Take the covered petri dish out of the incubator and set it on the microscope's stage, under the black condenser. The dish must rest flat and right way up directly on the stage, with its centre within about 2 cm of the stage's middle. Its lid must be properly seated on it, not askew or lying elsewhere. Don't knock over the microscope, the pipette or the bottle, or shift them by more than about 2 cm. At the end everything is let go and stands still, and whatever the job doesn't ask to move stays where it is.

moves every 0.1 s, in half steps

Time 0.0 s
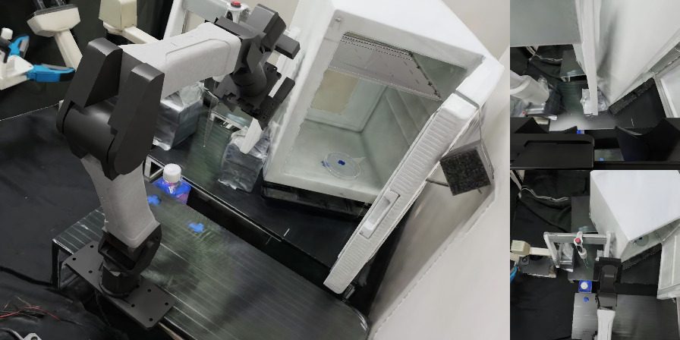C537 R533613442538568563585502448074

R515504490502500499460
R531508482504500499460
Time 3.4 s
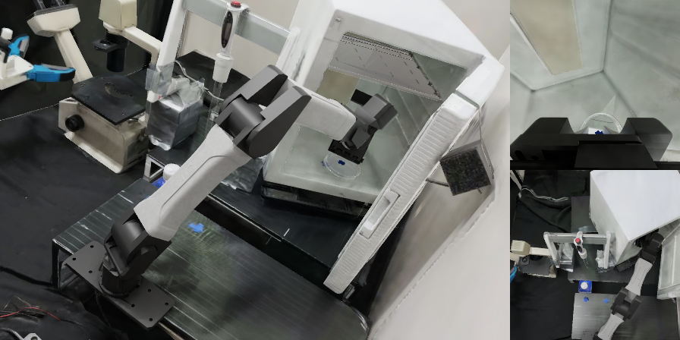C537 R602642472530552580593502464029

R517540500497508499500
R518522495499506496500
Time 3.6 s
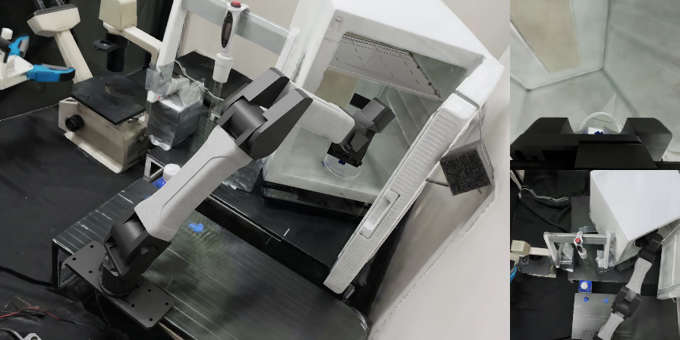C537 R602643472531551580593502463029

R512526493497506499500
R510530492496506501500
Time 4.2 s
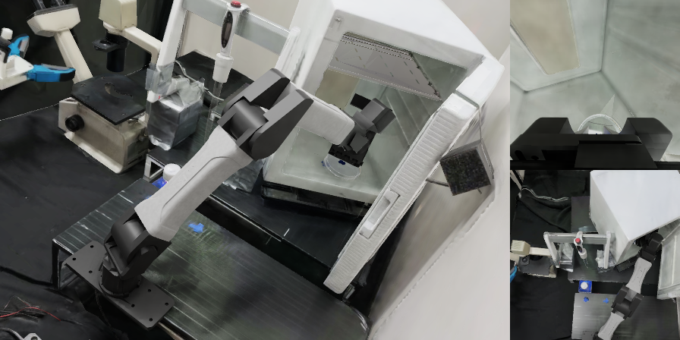C537 R603644473532550581593501462029

R496528467494506502500
R490524450494506502500
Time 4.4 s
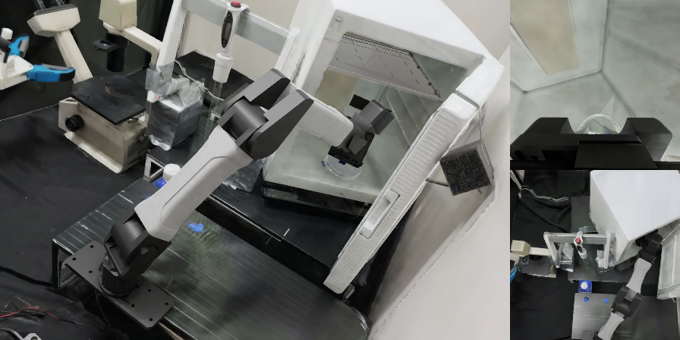C537 R604644473533548581593500462029

R480524437493506505500
R476526419490506508500
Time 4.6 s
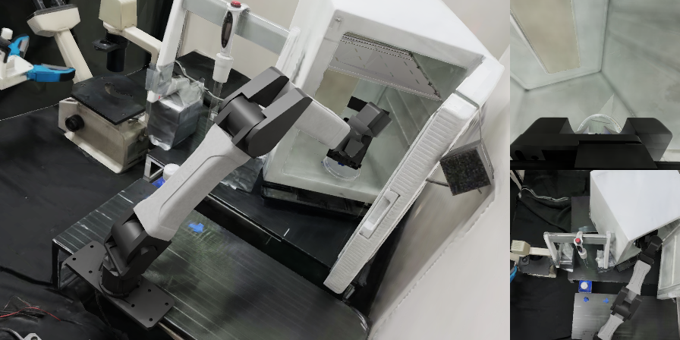C537 R602644470534547582592499462029

R475526411489506511500
R475526413488506509500
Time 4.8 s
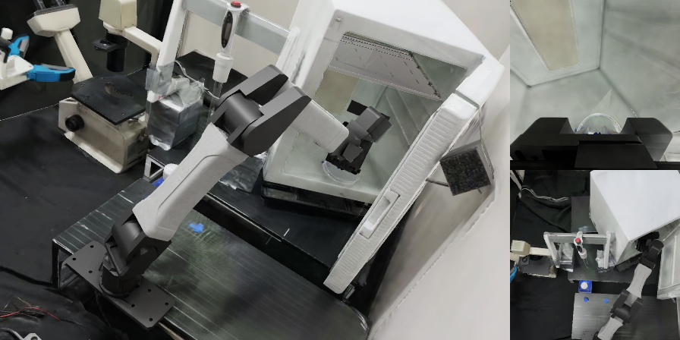C537 R601644465535547581592500460029

R474524416488504509500
R474524426488504507500
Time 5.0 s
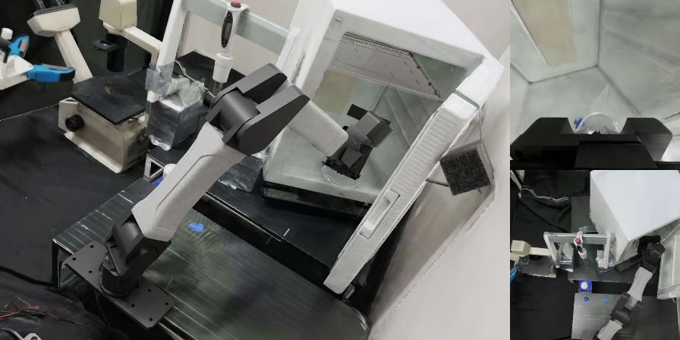C537 R600644460536547581591501459029

R474524433490502506500
R478522448490502506500
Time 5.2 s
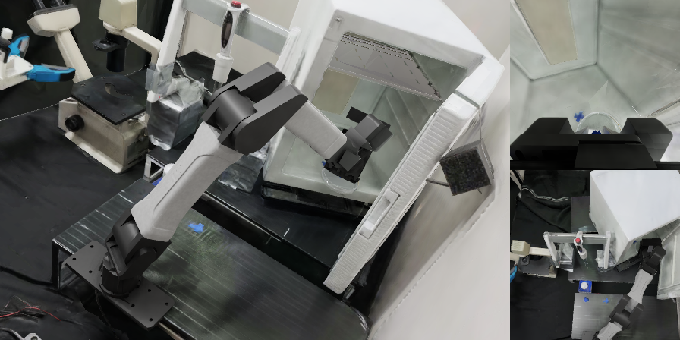C537 R599644457536547581591501459029

R483522461490500506500
R503502480499504503500
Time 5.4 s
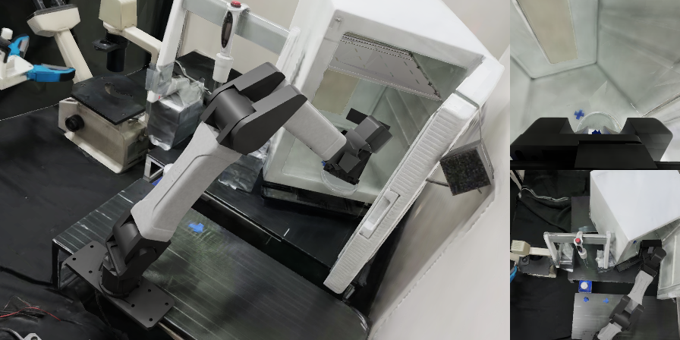C537 R599644457536547581591501459029

R520480490509508496500
R533456498519512493500
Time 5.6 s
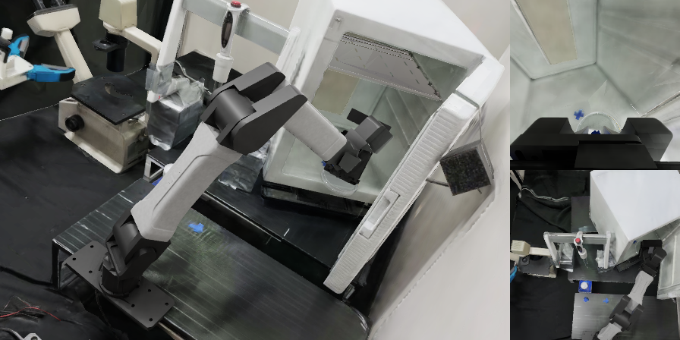C537 R600643457537546581591501458029

R545436506527514487500
R542434510527512486500
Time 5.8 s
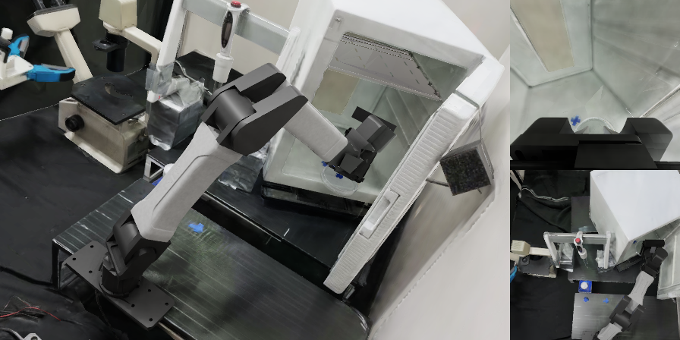C537 R603639457540540582589502455029

R538436509525508486500
R517452489509498479500
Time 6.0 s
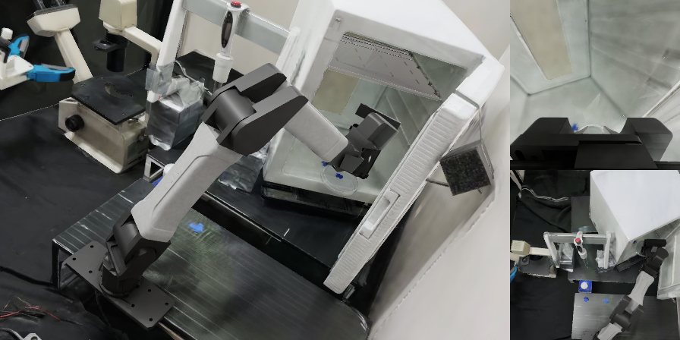C537 R605636459543535583589502454029

R503464469496488474500
R486474447484478457500
